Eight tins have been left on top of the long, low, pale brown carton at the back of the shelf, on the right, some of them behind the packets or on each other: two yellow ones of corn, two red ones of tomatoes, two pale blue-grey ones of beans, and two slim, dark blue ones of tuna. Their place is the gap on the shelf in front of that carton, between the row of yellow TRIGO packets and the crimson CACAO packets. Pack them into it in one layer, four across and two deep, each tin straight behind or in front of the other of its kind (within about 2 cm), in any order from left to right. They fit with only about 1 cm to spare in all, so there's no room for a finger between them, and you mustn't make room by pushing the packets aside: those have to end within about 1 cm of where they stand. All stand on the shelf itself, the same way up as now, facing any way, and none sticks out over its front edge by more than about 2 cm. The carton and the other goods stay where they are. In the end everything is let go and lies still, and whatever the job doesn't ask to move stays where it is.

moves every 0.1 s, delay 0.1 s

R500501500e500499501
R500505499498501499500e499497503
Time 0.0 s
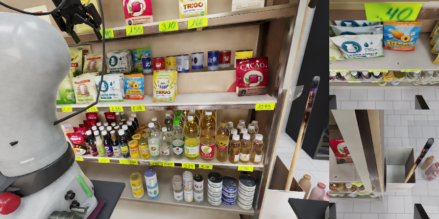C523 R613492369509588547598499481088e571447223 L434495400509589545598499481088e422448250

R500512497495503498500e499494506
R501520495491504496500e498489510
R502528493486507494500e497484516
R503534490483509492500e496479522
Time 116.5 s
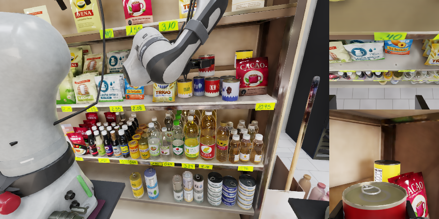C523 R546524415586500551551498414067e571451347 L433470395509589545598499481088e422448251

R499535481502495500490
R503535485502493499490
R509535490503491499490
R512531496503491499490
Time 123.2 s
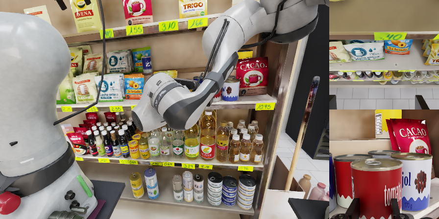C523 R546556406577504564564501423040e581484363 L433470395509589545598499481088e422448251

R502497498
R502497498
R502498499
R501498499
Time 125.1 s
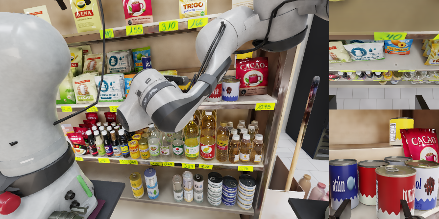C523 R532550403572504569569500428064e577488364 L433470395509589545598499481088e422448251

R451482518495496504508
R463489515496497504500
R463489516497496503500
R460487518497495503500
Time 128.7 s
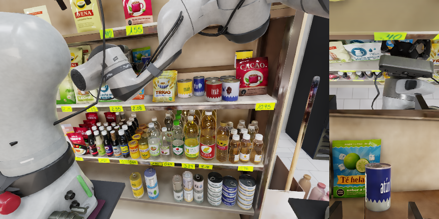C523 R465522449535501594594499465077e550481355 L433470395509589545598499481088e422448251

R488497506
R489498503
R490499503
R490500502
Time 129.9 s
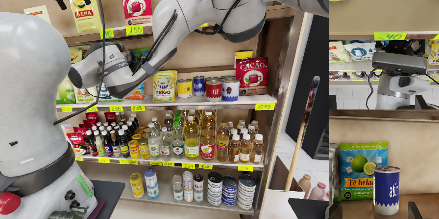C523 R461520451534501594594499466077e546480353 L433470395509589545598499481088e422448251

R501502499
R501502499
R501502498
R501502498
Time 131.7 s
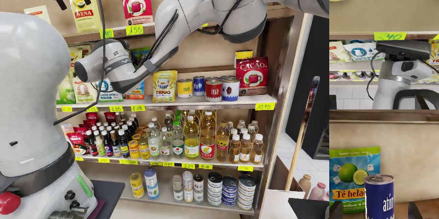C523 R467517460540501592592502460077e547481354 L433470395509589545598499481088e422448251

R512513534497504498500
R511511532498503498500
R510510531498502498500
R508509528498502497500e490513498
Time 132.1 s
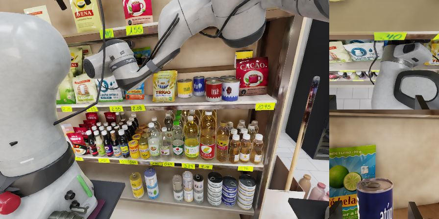C523 R471518468542503591591502458077e547484354 L433470395509589545598499481088e422448251

R507508524499501497500e490512497
R506508521499501497500
R504507516499502497500
R501506511499502498500
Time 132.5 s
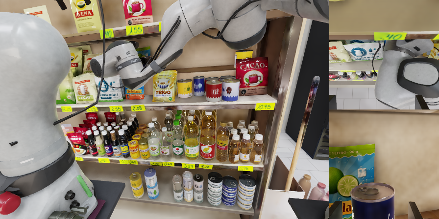C523 R474519475542503591591502458077e547485355 L433470395509589545598499481088e422448251

R500506509498502498500
R500508510498502498500
R501509511498502497500
R503510512498502497500
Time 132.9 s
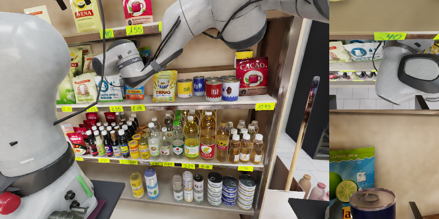C523 R475518477542503591591503458077e547485355 L433470395509589545598499481088e422448251

R502511510498502497500
R501510508498502497500
R499510506498501497500
R499509504498501497500
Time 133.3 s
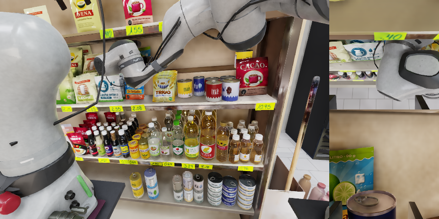C523 R476518479542503591591503458077e546486355 L433470395509589545598499481088e422448251

R499509504498501497500
R499509504498502497500
R500508504499502498500
R500505503
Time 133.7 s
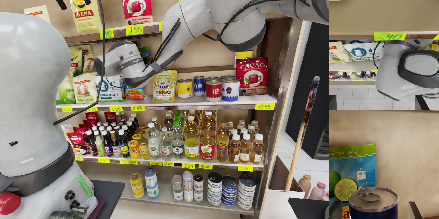C523 R475520479542503591591500458077e546487355 L433470395509589545598499481088e422448251

R501502503
R502499502
R502497502
R501497501
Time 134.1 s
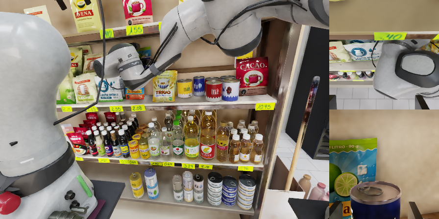C523 R475521479544504590590500456077e544489354 L433470395509589545598499481088e422448251

hold
hold
hold
hold
R499499499500499500460
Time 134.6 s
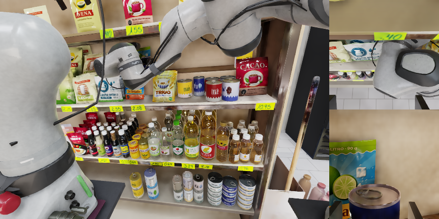C523 R476521480544504590590500456077e544489354 L433470395509589545598499481088e422448251

R500499499500499500460
R500491499503499498460
R500483499506499497460
R500483499505499497460
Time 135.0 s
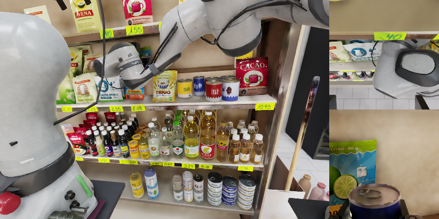C523 R476521480544503590590500456055e544489354 L433470395509589545598499481088e422448251

R501484499505499497460
R510484495505499498460
R519484492505498498460
R529483488506497498490
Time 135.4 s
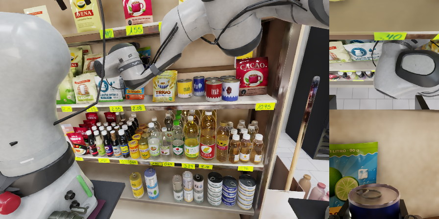C523 R476520480543502590590499457054e545488354 L433470395509589545598499481088e422448251

R537483485506496498490
R542483482506495498490e548447505
R543483479506495498490e548445501
R545484475506495498490
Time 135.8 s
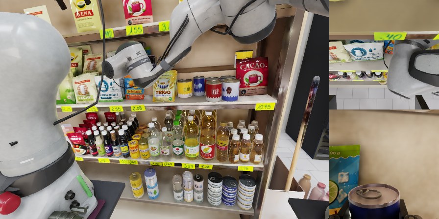C523 R483519478540500591591499460054e554481357 L433470395509589545598499481088e422448251

R547485472505496499490
R550486469505496499490
R552486467505497499490
R553485465505497499490
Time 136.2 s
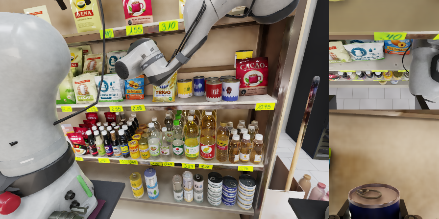C523 R494518475536497593593499464054e565471357 L433470395509589545598499481088e422448251

R553485462505497499490
R540485468504498499490
R539484465504499500490
R539484464504499500490
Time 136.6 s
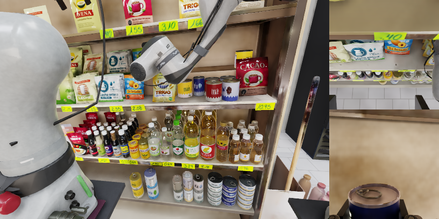C523 R507518469534495594594498466054e576461354 L433470395509589545598499481088e422448251

R532484468504500501490
R535485465504500500490
R537485462504501501490
R533485464504501501490
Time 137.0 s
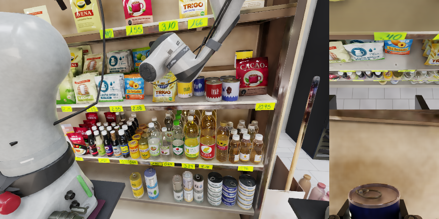C523 R515518463533494594594498467054e581454350 L433470395509589545598499481088e422448251

R534486459504503501490
R534486455503505501490
R529486458503505501490
R523487453503507501490
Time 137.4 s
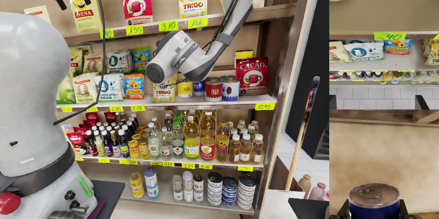C523 R524518454536495593593498464054e584449346 L433470395509589545598499481088e422448251

R519488449503509501490
R517489448502511501490
R510492445502513501490
R506493445501514501490
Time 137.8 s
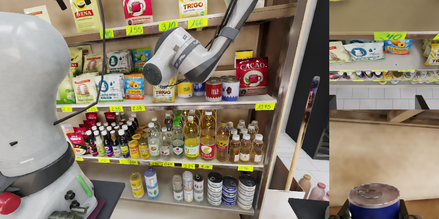C523 R529520442544497590590498456054e584446344 L433470395509589545598499481088e422448251

R502496444501515502490
R500495457502512502490
R500501460501512503490
R502508460501512503490
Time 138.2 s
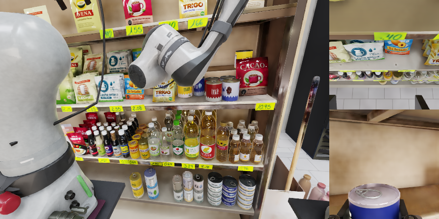C523 R529521428554499584584497446054e579446344 L433470395509589545598499481088e422448251

R503511462500513504490
R501521466500510504490
R499528471499507504490
R500524479500505504490
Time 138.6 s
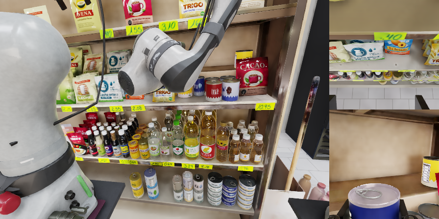C523 R528526417561502579579497439054e575449346 L433470395509589545598499481088e422448251

R505527487501504503490
R509527493502504502490
R510525496503503501490
R508521497503503501490
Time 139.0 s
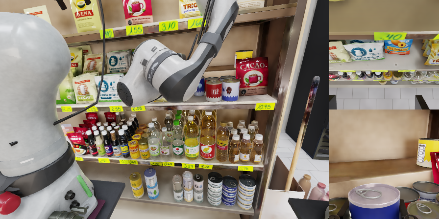C523 R529537414562506578578497438054e573455350 L433470395509589545598499481088e422448251

R504511499504502501490
R502505500505502500490
R502502502506502500490
R502500502506502499490e498515509
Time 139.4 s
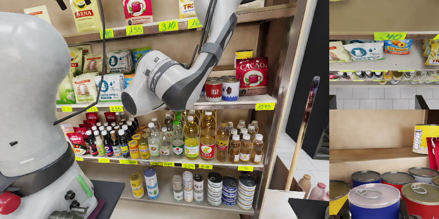C523 R531545413563508577577497437054e572459352 L433470395509589545598499481088e422448251

R502500502506501499490e500516509
R502501502505501500490
R503502502505502500490
R503501502505502500490
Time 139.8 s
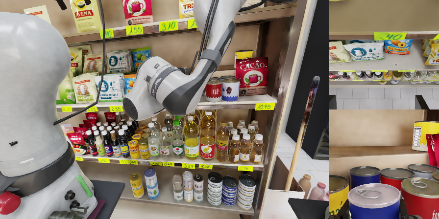C523 R532547413564507577577497436054e572462354 L433470395509589545598499481088e422448251

R503498502505502500490
R501498501505501500490e501512506
R500498500504501500490e502510505
R500498500504501501490
